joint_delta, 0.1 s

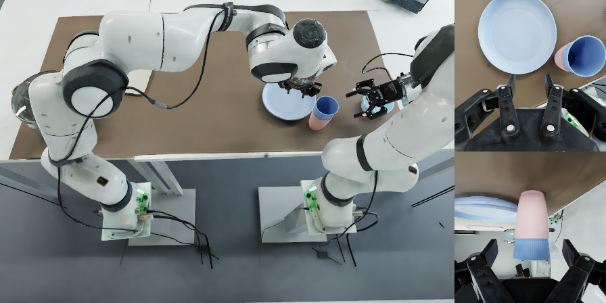R joints -21 -2 -25 -143 34 86 23, 281 -469 112, -11 89 -45, -99 -13 -1, 88. L joints -34 21 -48 -95 32 123 -64, 278 -245 206, 25 -19 -95, -42 -91 7, 47. Camera -251 -1 930, 40 0 -92, -2 -100 0

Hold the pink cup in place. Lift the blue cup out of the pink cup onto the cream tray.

R494514495475521520489500 L438557525571549473467499
